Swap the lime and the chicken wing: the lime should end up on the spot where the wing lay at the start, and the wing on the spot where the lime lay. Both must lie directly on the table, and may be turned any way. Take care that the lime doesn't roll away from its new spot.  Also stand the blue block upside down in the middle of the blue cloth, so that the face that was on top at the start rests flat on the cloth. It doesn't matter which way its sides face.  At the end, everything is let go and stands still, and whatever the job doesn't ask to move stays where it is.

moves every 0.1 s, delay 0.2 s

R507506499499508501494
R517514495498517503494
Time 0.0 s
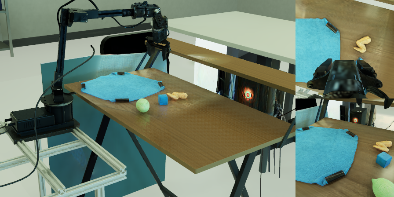C521 R513597600507598521423492563051

R519517494498519504500
R521518494497518503500
R521516494497518502500
R520517494497519502500
R519518494497519503500
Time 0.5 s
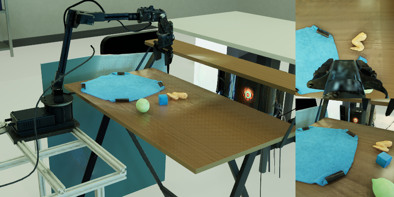C521 R519603600506599515450490586046

R519517494498519503500
R519519494497519503500
R517520494497518503500
R517519494497518503500
R517519494497519503500
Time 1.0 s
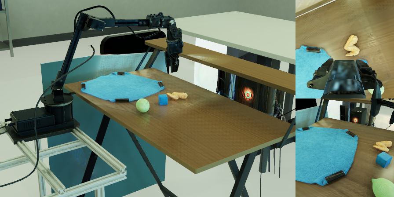C521 R526609600505599510479492597046

R517520493497519503500
R515521493497519504500
R510514493498511503500
R508513493498509502500
R509513493498512502500
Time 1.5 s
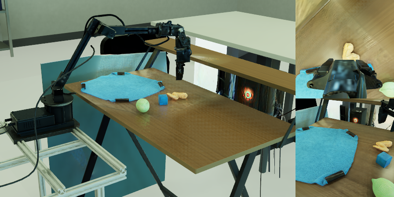C521 R533616600504600505511495599046

R510514493498512502500
R507512493498507502500
R505511493498506502500
R504510493499508502500
R504511493499508502500
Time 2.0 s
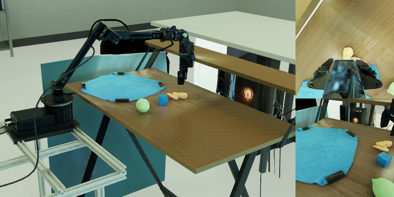C521 R535620600502600503525497597046

R504512493498508502500
R505511493498507502500
R505508493499505501500
R503506494499503501500
R503505493
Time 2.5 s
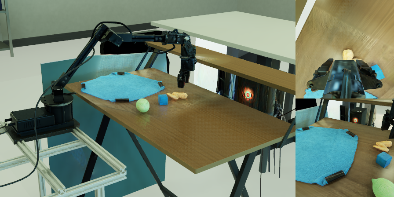C521 R536623599500600501535499594046

R503504494
R503504494
R502504493
R501504494
R501501497
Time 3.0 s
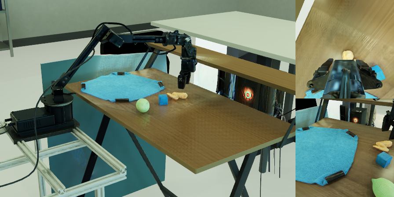C521 R536624599500600501537499593046

hold
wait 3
R500511501
R500521501
R500523501
R497522500
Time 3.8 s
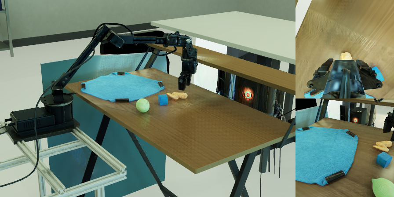C521 R537626598501600501537499593046

R498515500
R498511500
R499506501500499500467
R499505501500499500467
R499504501500500500480
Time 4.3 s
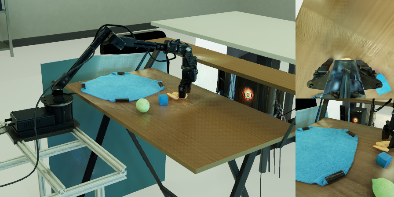C521 R537632598500600501537499593032

R499504500500500500487
R499504501500499500488
R498504501500500501488
R500493500
R501484501
R501479496
R501476492
R501483495
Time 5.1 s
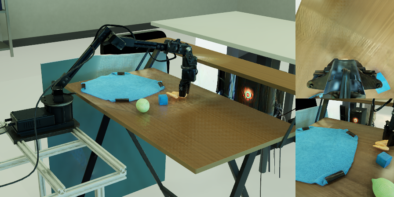C521 R536630597497600500537501593025

R502489496
R502492498
R501492500
R501493499
R501493500
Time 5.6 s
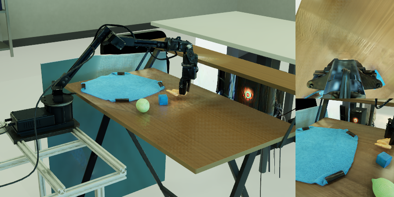C521 R536629596497600500539501592025

R500495500
R500497500
hold
hold
hold
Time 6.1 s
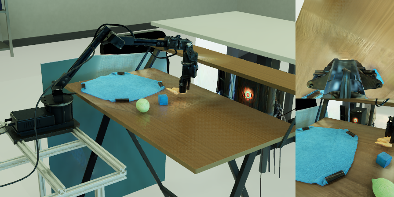C521 R536627596498600500538501592025

hold
R496494489500503500490
R491486479500507499490
R489488469500510500490
R489494463500511500490
R493500474500509500490
R492501474500509500490
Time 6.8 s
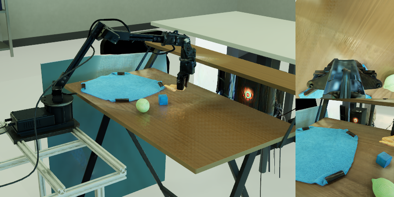C521 R533622586498600500546501589025

R490501469500511500490
R491501477500509500490
R492505473500510500490
R490509472500510500490
R491509477500508501490
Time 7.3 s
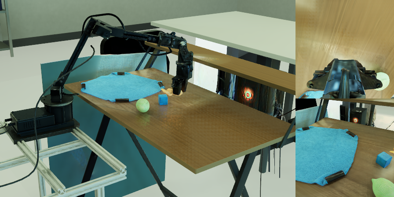C521 R530622573499600500558500581025

R494513483500508500490
R496518491500507500490
R495519495500505501490
R496518495500504501490
R496515495500504501490
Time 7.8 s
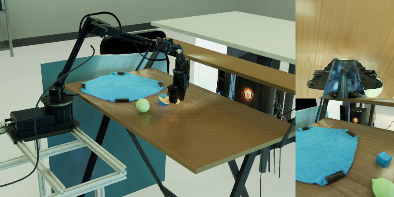C521 R527627566500600500567500574025

R497512497500503501490
R498511498
R498512500
R498513500
R498514501
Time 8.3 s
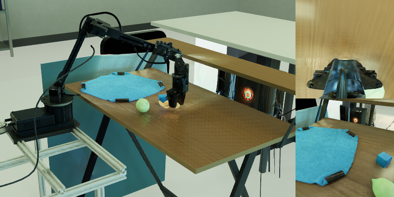C521 R527629564501600500569499573025

R498513501
R497510500
R497507500
R498506501
R498506500
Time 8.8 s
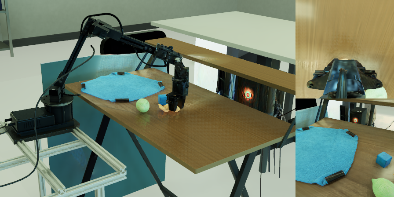C521 R527632564500600500569500573025

R498506501
R498506501
R498504500
R498504500
R499503500
R499502501
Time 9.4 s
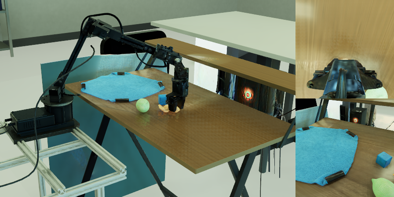C521 R527632564501600500569500572025

R499502500
R499502500
hold
R500501500501500500517
R500501500501500500517
R500500500500500500512
R502497500
R502497501
R501498500
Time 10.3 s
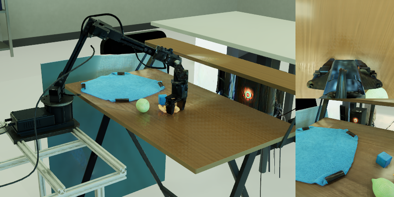C521 R526634564500600500570500572041

R501498500
R503483500
R505468499
R501463500500506499510
R498463499500512498510
R484470501500515498506
R473476502499515498500
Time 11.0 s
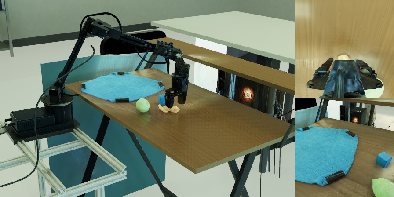C521 R525625564497600500576502566050

R466483503500515499500
R466491503500515499500
R480493503500508498500
R483495503500506498500
R481497502500509498500
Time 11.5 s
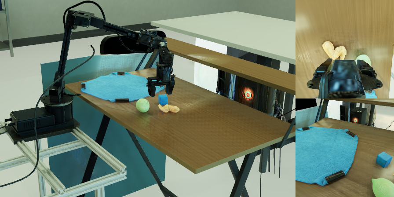C521 R512619565497600500590502544051

R479498503500508500500
R486497502500505499500
R489499502500504499500
R491500501500505499500
R492500501500504499500
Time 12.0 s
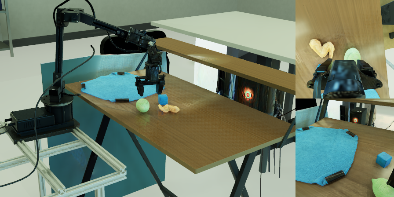C521 R504619565498600500595502531051

R492500501500503499500
R492499501500503499500
R493499501499503499500
R493500501500503499500
R496499501
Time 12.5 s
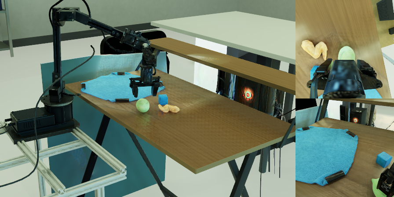C521 R500621565498600500597502524051

R498498501
hold
R500498500
R500498500
R500497500
R500499500
hold
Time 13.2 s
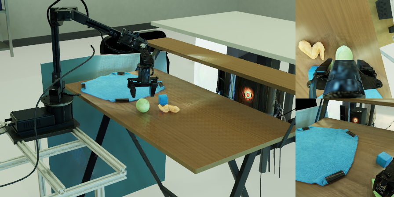C521 R499621565498600500597502523051

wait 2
R499512501
R499525500
R498526500
R499522501
R499516501
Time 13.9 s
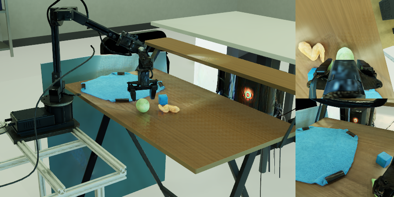C521 R499626565501600500597499522051

R499511501
R499507501500499501482
R500504501500499501482
R500502501500500501490
R500503501500500501490
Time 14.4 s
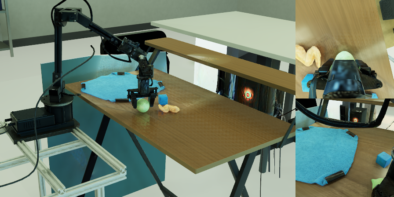C521 R499630565501600500597499522043

R500503502500499501490
R500503501
R501493501
R503484501
R505480503
R509476505
R506483504
R504491502
R502494500
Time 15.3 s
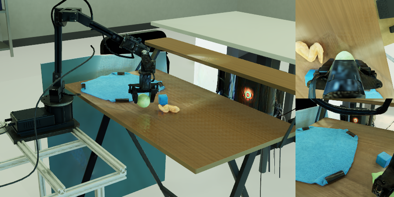C521 R500625567497600500597503523043

R502495499
R502494499
R502494500
R501496500
R501498500
hold
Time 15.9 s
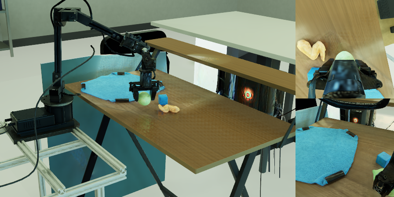C521 R500624567498600500597502523043

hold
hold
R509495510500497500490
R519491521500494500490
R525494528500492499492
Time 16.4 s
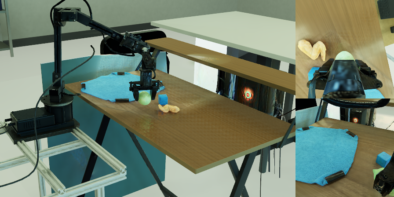C521 R503621569500600500597500525037

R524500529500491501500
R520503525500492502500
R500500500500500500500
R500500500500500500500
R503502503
